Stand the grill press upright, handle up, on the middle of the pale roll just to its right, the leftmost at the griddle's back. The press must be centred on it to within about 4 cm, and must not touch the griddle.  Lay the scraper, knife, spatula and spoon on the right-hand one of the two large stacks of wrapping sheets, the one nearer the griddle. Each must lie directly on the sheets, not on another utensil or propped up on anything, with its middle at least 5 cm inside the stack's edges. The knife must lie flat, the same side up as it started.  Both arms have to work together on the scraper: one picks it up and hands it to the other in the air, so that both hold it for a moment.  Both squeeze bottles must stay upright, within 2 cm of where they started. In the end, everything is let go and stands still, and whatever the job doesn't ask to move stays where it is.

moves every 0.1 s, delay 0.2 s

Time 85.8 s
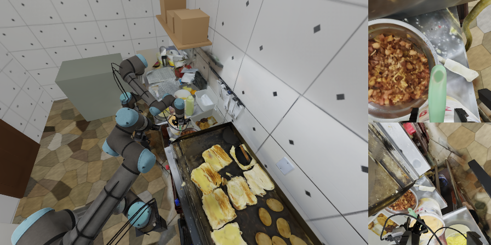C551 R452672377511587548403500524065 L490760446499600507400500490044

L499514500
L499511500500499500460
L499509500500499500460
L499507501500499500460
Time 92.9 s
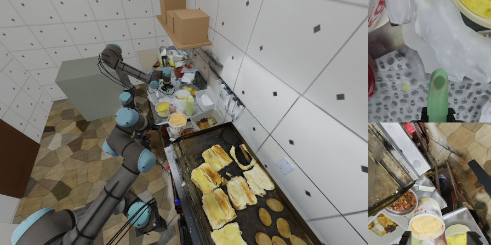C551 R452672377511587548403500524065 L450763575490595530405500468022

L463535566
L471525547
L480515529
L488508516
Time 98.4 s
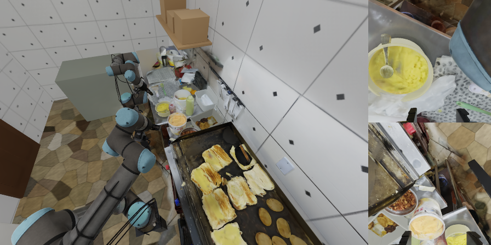C551 R452672377511587548403500524065 L419726521531587537431494572049

hold
hold
hold
hold
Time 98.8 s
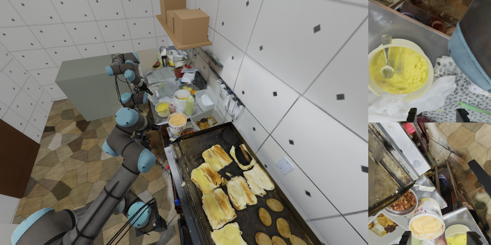C551 R452672377511587548403500524065 L418725521531588537431494572049

L501501498
L503501492500502500500
L507501482500504500500
L512502470500507501500
L517504457501510502500
L523506444501513502500
L528510434501515503500
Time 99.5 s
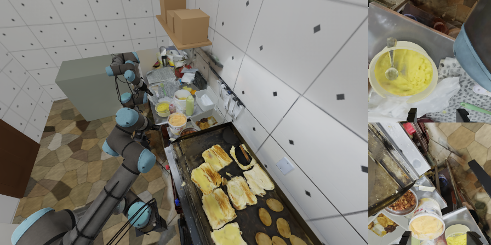C551 R452672377511587548403500524065 L420725517532588535433495574049

L533514424501518503500
L537519417501520503500
L541524411501521502500
L545530408501523502500
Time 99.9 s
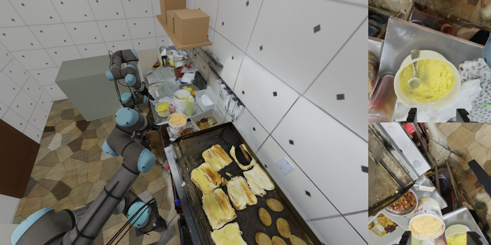C551 R452672377511587548403500524065 L425727502534589532443493582049

L548537406502524501500
L550543406502525501500
L552550409503526500500
L552556413503526500500
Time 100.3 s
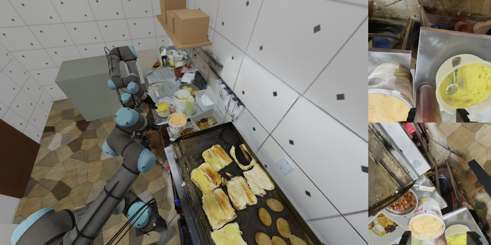C551 R452672377511587548403500524065 L436733480538589525459491591049

L552561419504526499500
L551565425504526498500
L549567433505525498500
L546569441505524497500
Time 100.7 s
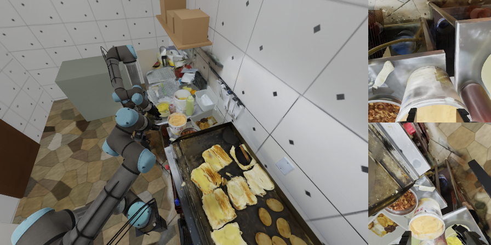C551 R452672377511587548403500524065 L448746458543589518480489597049

L542569450505523497500
L539567458505521497500
L535564466505519497500
L530560474505517497500
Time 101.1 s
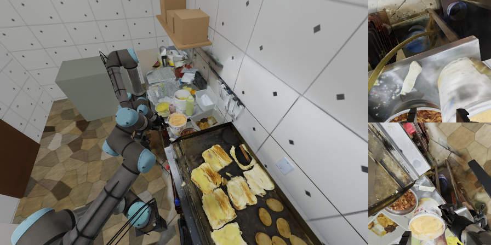C551 R452672377511587548403500524065 L459761442548587512500486599049

L526553480505515497500
L521546485505513497500
L517537490504510497500
L512527494503507498500
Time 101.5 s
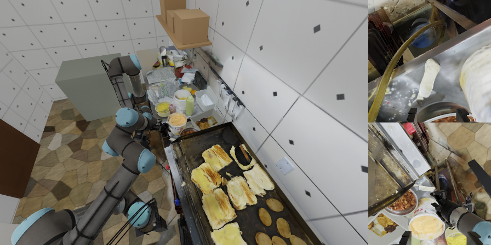C551 R452672377511587548403500524065 L466775435551585508514482597049

L508517497502505499500
L505510499501503499500
L503506500
L501503501
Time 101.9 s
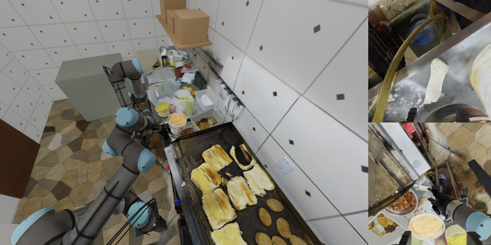C551 R452672377511587548403500524065 L469782432553584506521480596049

L501503502
L500502502
L500502502
hold
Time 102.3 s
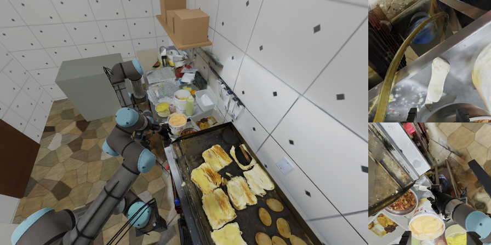C551 R452672377511587548403500524065 L470783432554584506522480595049

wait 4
L501505501
L502511502
L503512502
L504515504
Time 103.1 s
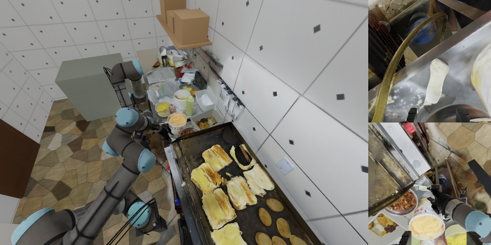C551 R452672377511587548403500524065 L470784433554584506522479595049

L505517505499500501500
L504515504
L505517505
L505518506
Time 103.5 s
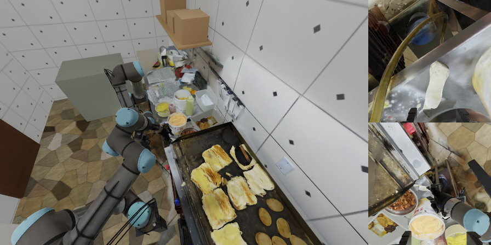C551 R452672377511587548403500524065 L471787433554584506522479595049

L505515505
L505517506499500500500
L506518506
L505515505498500500500
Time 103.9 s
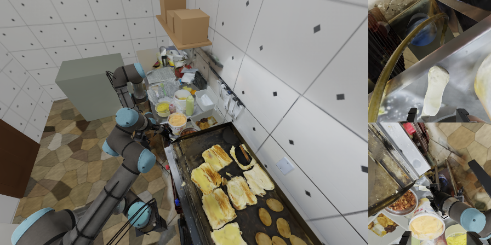C551 R452672377511587548403500524065 L472791435553584506522480596049

L505517505
L504519504
L503516503
L502518502
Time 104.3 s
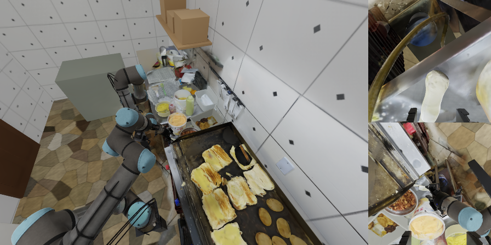C551 R452672377511587548403500524065 L474795436553584505522481596049

L501519501
L501517501
L500515500
L500513500
